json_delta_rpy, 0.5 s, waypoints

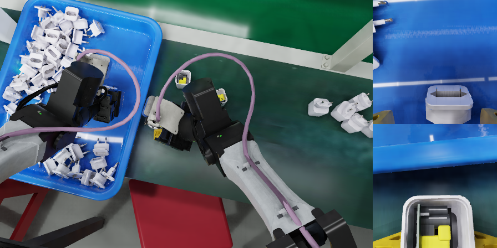R 357 63 21, 7 70 -72, 99 -11 -1, 33. L 399 211 38, 54 -1 -84, -3 -100 -1, 57. Camera 232 -19 771, 18 4 -98, 20 -98 0

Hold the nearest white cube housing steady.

{"right": {"rotation": {"roll": 0.0, "pitch": 0.0, "yaw": -0.1}, "grip": 0.00}, "left": {"position": {"x": 1.5, "y": -4.2, "z": -1.9}, "rotation": {"roll": 0.0, "pitch": -0.6, "yaw": 0.1}, "grip": 0.62}}
